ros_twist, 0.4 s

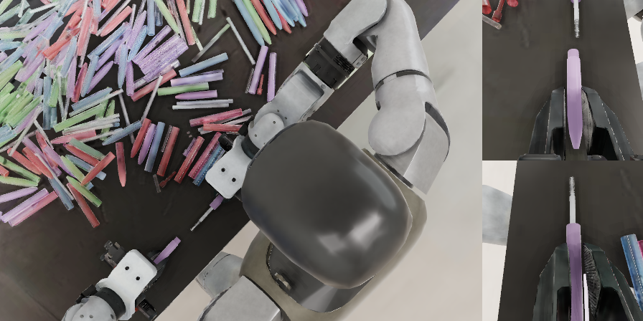R 141 36 13, -4 70 -71, 100 5 0, 10. L 139 169 14, 3 -77 -64, -100 -6 1, 10. Camera 38 99 1057, 12 -11 -99, -70 -71 0

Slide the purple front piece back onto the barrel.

right_twist: {linear: {x: 0.000, y: -0.001, z: 0.000}, angular: {x: 0.00, y: 0.00, z: 0.00}}
right_gripper: {position: 0.003}
left_twist: {linear: {x: 0.001, y: -0.012, z: 0.002}, angular: {x: 0.00, y: 0.00, z: 0.00}}
left_gripper: {position: 0.003}
